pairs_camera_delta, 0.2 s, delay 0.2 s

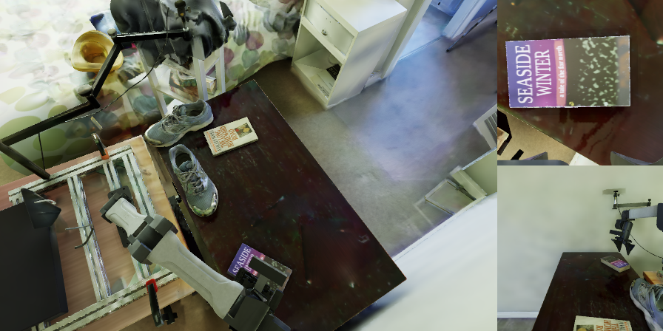R -3 378 775, 13 17 98, 87 46 -20, 73. Camera 932, 0 -44 -90

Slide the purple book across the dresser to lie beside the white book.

position x=+9 y=+6 z=+37 rotation rx=+0.0 ry=-0.7 rz=-1.3 grip=+1
